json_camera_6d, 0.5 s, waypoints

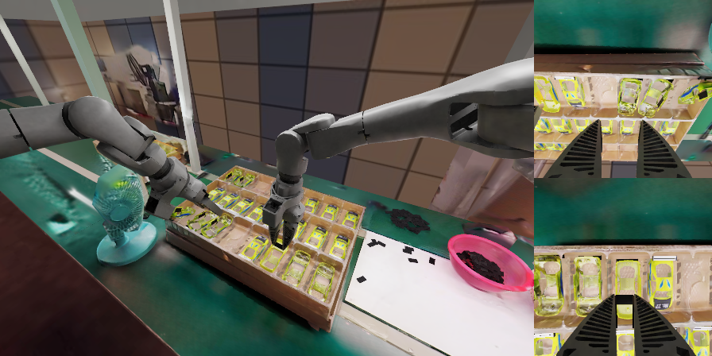R 40 202 671, -7 84 53, -85 -33 41, 27. L -182 99 695, 27 49 83, -86 -28 44, 64. Base. Camera 670, -1 -84 -55
{"right": {"position": [0.040, 0.202, 0.671], "rotation": [-0.524, 0.421, -0.740, -0.849, -0.331, 0.413], "gripper": 0.027}, "left": {"position": [-0.182, 0.099, 0.695], "rotation": [-0.443, 0.826, -0.347, -0.856, -0.275, 0.438], "gripper": 0.064}, "base": [0.000, 0.000, 0.000]}

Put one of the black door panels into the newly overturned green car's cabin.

{"right": {"position": [0.031, 0.206, 0.671], "rotation": [-0.522, 0.415, -0.745, -0.850, -0.330, 0.412], "gripper": 0.025}, "left": {"position": [-0.184, 0.098, 0.695], "rotation": [-0.444, 0.826, -0.346, -0.856, -0.277, 0.437], "gripper": 0.065}, "base": [0.000, 0.000, 0.000]}
